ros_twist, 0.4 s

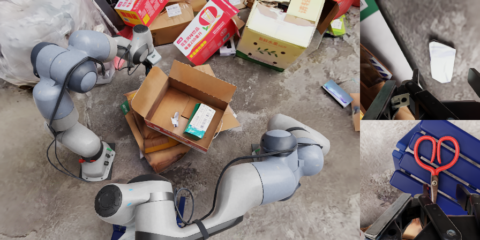R -316 138 372, -11 -11 -99, -34 94 -7, 45. L 465 199 109, -2 0 -100, 100 5 -2, 72. Camera -302 19 1228, 38 0 -92, 1 -100 0

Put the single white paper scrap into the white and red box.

right_twist: {linear: {x: 0.000, y: -0.001, z: 0.000}, angular: {x: 0.00, y: 0.00, z: 0.00}}
right_gripper: {position: 0.045}
left_twist: {linear: {x: 0.000, y: -0.001, z: -0.001}, angular: {x: 0.00, y: 0.00, z: 0.00}}
left_gripper: {position: 0.072}
